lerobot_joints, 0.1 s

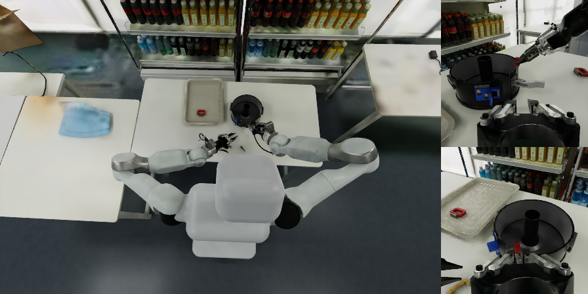R joints -127 -37 60 119 102 9 23, 521 -128 121, 68 41 -61, 50 -87 -3, 11. L joints 9 -39 65 -117 -60 3 -22, 448 -43 91, 59 -70 -41, -76 -64 -1, 21. Camera -42 17 1303, 32 2 -95, 3 -100 -1
{"right_j1.pos": -127.4, "right_j2.pos": -37.0, "right_j3.pos": 60.3, "right_j4.pos": 119.3, "right_j5.pos": 101.9, "right_j6.pos": 8.6, "right_j7.pos": 23.1, "right_grip.pos": 12, "left_j1.pos": 8.9, "left_j2.pos": -38.6, "left_j3.pos": 64.7, "left_j4.pos": -117.0, "left_j5.pos": -60.5, "left_j6.pos": 3.5, "left_j7.pos": -21.9, "left_grip.pos": 24}

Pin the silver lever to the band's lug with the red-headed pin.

{"right_j1.pos": -128.6, "right_j2.pos": -37.6, "right_j3.pos": 59.7, "right_j4.pos": 118.5, "right_j5.pos": 99.9, "right_j6.pos": 9.7, "right_j7.pos": 23.5, "right_grip.pos": 0, "left_j1.pos": 8.9, "left_j2.pos": -38.6, "left_j3.pos": 64.7, "left_j4.pos": -117.0, "left_j5.pos": -60.5, "left_j6.pos": 3.5, "left_j7.pos": -21.9, "left_grip.pos": 24}
